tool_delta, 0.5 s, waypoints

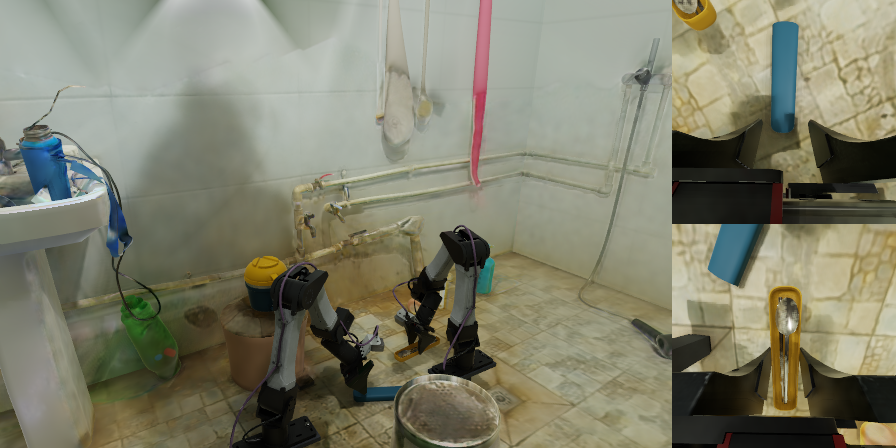R 275 886 1290, -46 83 -31, -58 -2 81, 41. L 82 894 1122, 69 73 6, 10 0 -100, 73. Camera 958, 0 32 95, 100 0 0

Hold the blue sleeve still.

R504495500503502502459 L501500501500501500499
